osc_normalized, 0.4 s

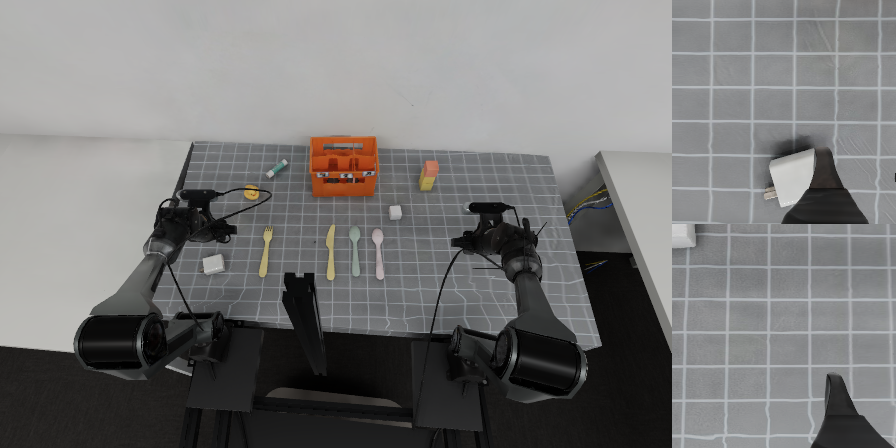R 252 -324 139, 42 1 -91, 5 -100 1, 34. L 237 322 134, 37 2 -93, 5 -100 -1, 36. Camera -165 -7 941, 49 3 -87, 7 -100 1

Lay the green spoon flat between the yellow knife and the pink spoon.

[0.000, 0.000, 0.000, 0.000, 0.000, 0.000, 0.33, -0.045, 0.055, 0.006, 0.005, -0.026, 0.002, 0.26]
